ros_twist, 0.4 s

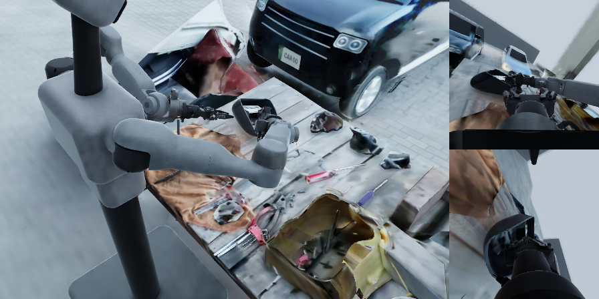R 681 -4 104, 46 82 -35, 31 22 92, 5. L 482 -36 197, 81 -55 -21, -42 -78 46, 89. Camera -279 -880 1029, 49 56 -66, 75 -66 0

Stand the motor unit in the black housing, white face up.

right_twist: {linear: {x: -0.001, y: 0.000, z: 0.002}, angular: {x: 0.01, y: -0.01, z: -0.01}}
right_gripper: {position: 0.045}
left_twist: {linear: {x: 0.000, y: 0.000, z: 0.000}, angular: {x: 0.00, y: 0.00, z: 0.00}}
left_gripper: {position: 0.089}
